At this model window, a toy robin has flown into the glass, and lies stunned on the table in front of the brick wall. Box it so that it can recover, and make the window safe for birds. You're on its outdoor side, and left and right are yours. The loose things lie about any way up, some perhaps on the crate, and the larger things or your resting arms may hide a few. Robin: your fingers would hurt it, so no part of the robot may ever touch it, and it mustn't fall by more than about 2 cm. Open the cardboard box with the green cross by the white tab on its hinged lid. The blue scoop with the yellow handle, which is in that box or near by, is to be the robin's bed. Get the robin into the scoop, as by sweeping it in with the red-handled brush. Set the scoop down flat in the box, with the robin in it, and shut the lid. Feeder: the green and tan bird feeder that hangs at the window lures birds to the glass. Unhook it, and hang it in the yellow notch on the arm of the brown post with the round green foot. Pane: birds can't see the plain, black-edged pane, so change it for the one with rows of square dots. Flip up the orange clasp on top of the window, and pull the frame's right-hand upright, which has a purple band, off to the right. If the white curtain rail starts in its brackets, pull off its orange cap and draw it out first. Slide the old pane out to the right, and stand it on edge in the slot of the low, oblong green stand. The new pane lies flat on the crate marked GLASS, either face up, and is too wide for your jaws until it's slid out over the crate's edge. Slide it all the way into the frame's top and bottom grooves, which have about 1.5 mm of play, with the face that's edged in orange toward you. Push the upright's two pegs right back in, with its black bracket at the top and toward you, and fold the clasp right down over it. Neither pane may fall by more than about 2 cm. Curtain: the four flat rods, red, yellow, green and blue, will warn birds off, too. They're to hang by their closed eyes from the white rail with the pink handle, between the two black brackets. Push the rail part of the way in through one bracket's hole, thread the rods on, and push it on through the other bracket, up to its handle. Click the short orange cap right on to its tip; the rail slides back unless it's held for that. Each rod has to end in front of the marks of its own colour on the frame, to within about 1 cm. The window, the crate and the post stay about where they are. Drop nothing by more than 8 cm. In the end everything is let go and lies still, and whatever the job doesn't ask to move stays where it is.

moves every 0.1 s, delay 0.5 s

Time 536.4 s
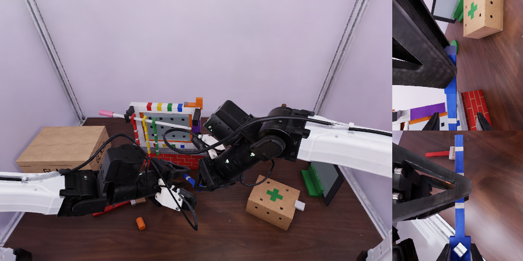C540 R501614333446583513575540553022 L494619345576541551477589461039

L500500500500500500461
L500500500500500500461
L500500500500500500479
L500502499499500501494
L500502499499500501494
L500502499499500501494
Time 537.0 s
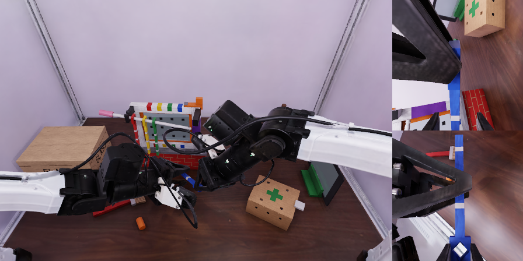C540 R501614333446583513575540553022 L494619346575541551478589461022

L500501499
hold
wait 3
L499502499
L499502500
L499502500
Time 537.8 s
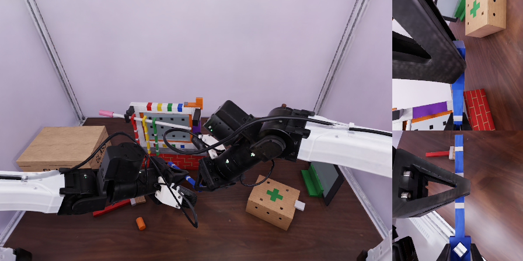C540 R501614333446583513575540553022 L494619346575541551478590461006

L499502499
L499502499
hold
hold
L499502500
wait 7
R500501500500500499519
R500501499500500499519
R512493497499499498518
R523484494498499497500
R526474494499499498500 L501498500
R526462494501499501500 L501497501
R518457497502499505500 L501497500
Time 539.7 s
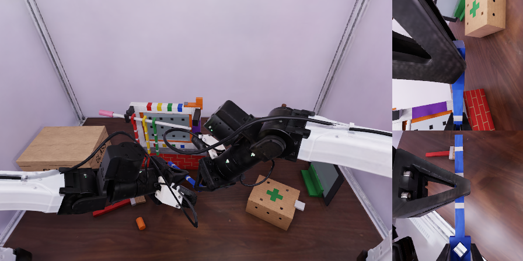C540 R502614333446583513575541553038 L493619346575542551477589460006

R512460498503499506500 L501497501
R504470504507496507500 L499493500499498491494
R496478511512492509500 L498489500496495483494
R497477517517491512500 L495488499494494478494
R498474521520490515500 L494481500493493475494
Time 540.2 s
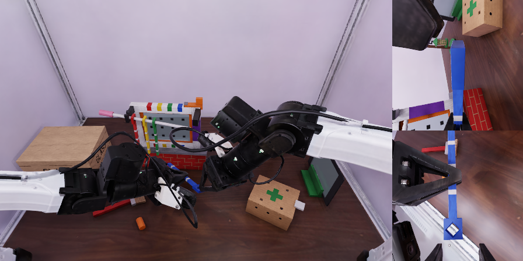C540 R507609332447584514575539553039 L493620346575543551477589460006

R501471521521490516500 L492475503494492472494
R500467522523489517500 L490473505494491472494
R498468522523488518496 L488476507495490472494
R498471522524488517500 L487476509495489472494
R498474523524487517495 L489481511495487473494
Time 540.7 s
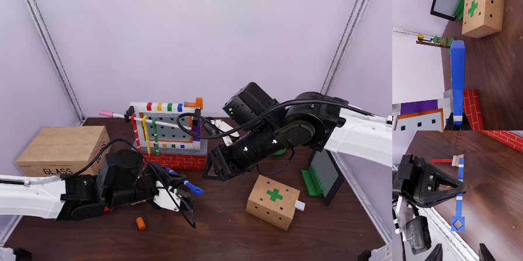C540 R508604335440578520570538561039 L492623345576538552488588453006

R497475524525487517500 L491485513495486475494
R497476524525487517500 L495487516496484476494
R497476524526486517500 L498493517495483479494
R497481525526486516500 L503488522496482478494
R497485526525486515500 L508480523498481476494
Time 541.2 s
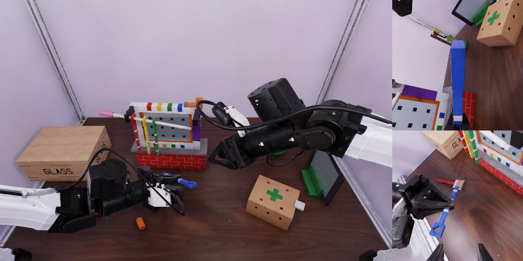C540 R511599345428562531558531575036 L488621346579523556515582445006

R497485525526486515500 L509482525498480476494
R497485524526486515500 L509482525499480476494
R499491525523487513500 L506486524498480476494
R501496524521488511500 L504492522498480477494
R500496521517490509500 L503497520497480478494
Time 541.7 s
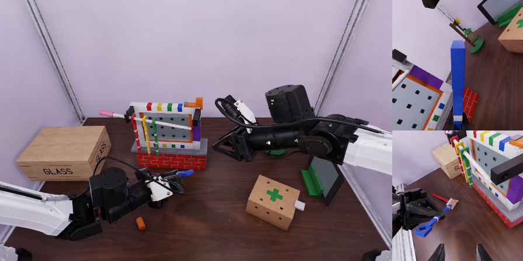C540 R513599356417544536547518586035 L488623352571513569540573444006

R499497517514492508500 L503500518497481479494
R497496512509494506500 L502502517496481480494
R497497509505495504500 L502503517496481481494
R497496505503496502500 L502505518495481482494
R498495502502497502500 L502508518494481484494
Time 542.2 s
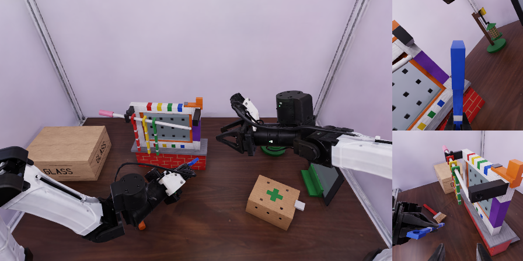C540 R516601368411526536538504592035 L492626360556505583564560453006

R498493501503497502500 L501506520494481484494
R498491500503497502500 L500504521494481484494
R498492500503497502500 L498503522495481485494
R498492500503498502500 L496503524495481485494
R499493501502498502500 L497503522496483487494
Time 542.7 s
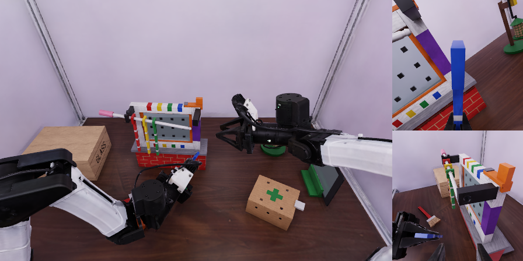C540 R515603371409522535536501593035 L494631367539503592582545464006

R499494502 L498502519497485489494
R499495501 L499502517497488493494
R499495501 L501502515497491497494
R499494501 L500498515498493499494
R499495501 L499495515499495501494
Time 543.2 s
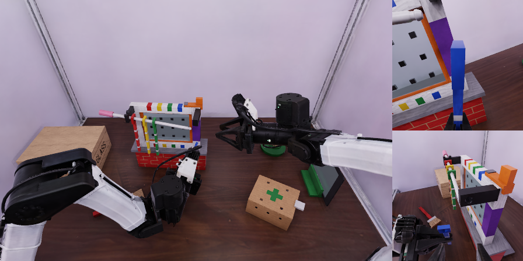C540 R515602371408521534534500594035 L496631374522501598595524479006

R500497500 L497496512499496502494
L498495510499497502494
L500494507
L501490507
L501490506
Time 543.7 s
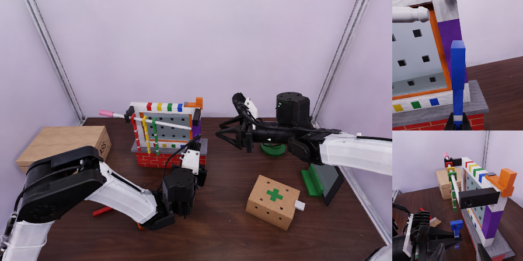C540 R515601371408520533533500594035 L497630378514501599598515486006

L500488505501499500494
L500485504
L501482503502499498494
L501482503
L501482503
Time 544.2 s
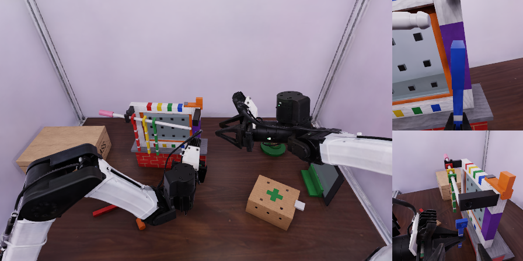C540 R515600371408519533533499594035 L497629380512502599598517488006

L501482503
L501482503
L500484503
L499488502
L498493501
L498498500
L499502500
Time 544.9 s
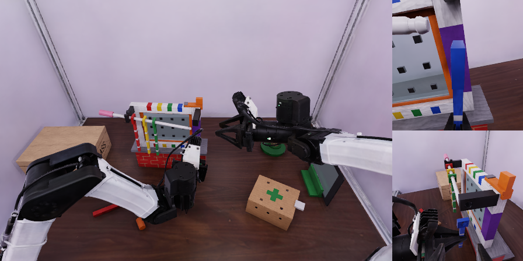C540 R515600371408519533533499594035 L498628381512501599598516488006

L499503500
L500503500
hold
hold
hold
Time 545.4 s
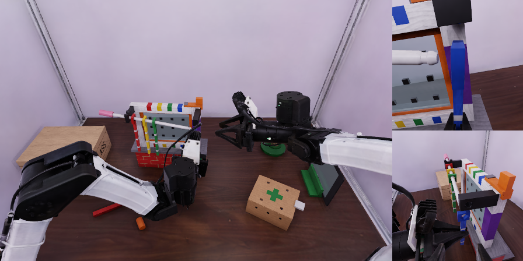C540 R515600371408519533533499594035 L498624381512500599598514489006

L498499500501500500494
L496497501502500500494
L495497502
L495497503
L496498501
L497498500
L498499498
L499499498
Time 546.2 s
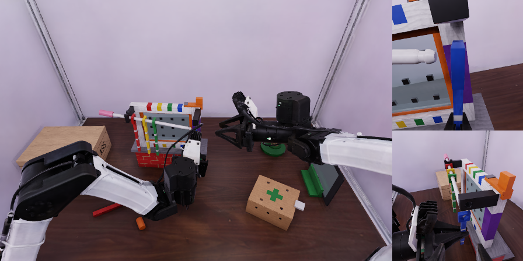C540 R515600371408519533533499594035 L497624382511500599598516489006

L499499498
L499499498
L495499499501498498494
L492499499501496499494
L493499499501496499494
L493500500500496499494
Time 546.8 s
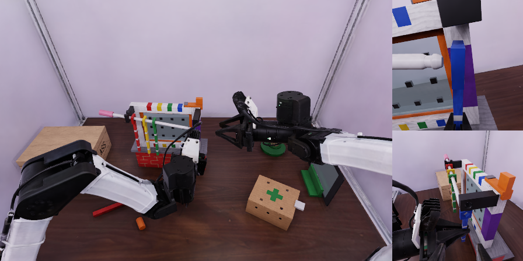C540 R515600371408519533533499594034 L496624383510499599598516490007

L494501500500497500494
L495501500
L496501500
L496501500
L496501500
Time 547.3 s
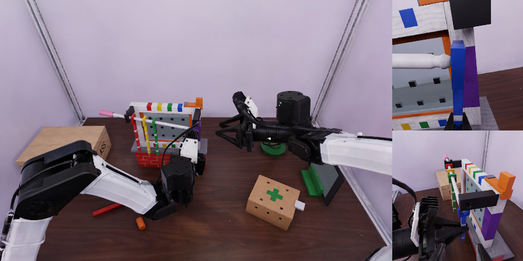C540 R515600371408519533534499594034 L495623383509498600598515491007

L496501500
L497500500
L499499500500502500494
L500497500500506499494
L498498500500505500494
L497498501500504499494
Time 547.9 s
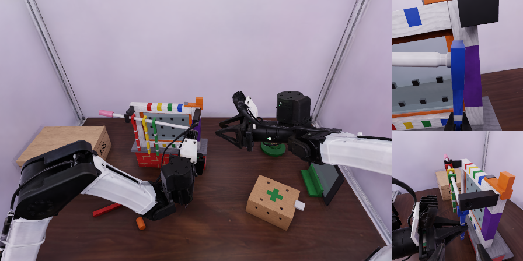C540 R515600371408519533534499594034 L494624383508498600599515493007

L498500501500503500494
L501501500500503500494
L504501499500503500494
L505500499500503499494
L506500499500503499494
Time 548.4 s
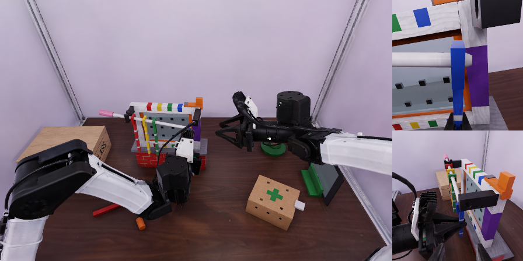C540 R515600371408519533534499594034 L492623383508498600598516492007

L506500499500503499494
L506500499500503499494
L505500499500503499494
L504500499
L503500499
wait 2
